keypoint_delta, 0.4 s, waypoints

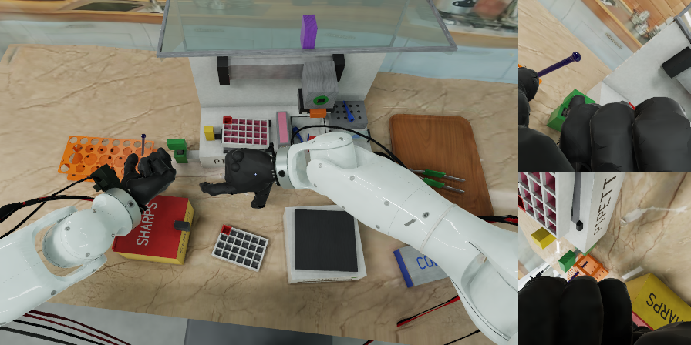R -46 698 297, -21 96 16, 95 24 -18, 89, tips -67 -86 183, -53 -211 202, -24 -119 108, -11 -113 98, 0 -120 88. L -228 648 334, -42 20 89, 89 26 36, 37, tips -48 129 201, -38 170 196, -32 128 106, -16 126 95, -5 130 83. Camera 777, 1 91 41, 100 -1 0

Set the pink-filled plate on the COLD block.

R508491524508500527492504459t501500500i500500500r500500500 L500500500496499498504501502t500500500i500500500
